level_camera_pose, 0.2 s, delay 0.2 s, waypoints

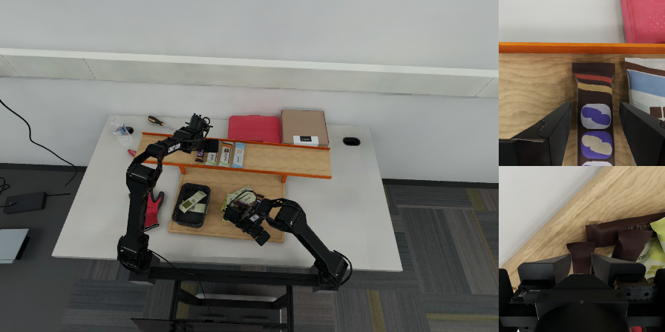R 42 1170 372, 13 95 28, -70 -12 71, 29. L -195 1025 699, 8 87 48, 99 -4 -9, 37. Camera 1213, 2 86 50, 100 -3 0
R510792343513595528430488571029 L451756425508587548599496491037

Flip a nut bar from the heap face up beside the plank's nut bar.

R510790343513595528430489571013 L451750425508587548599496491037
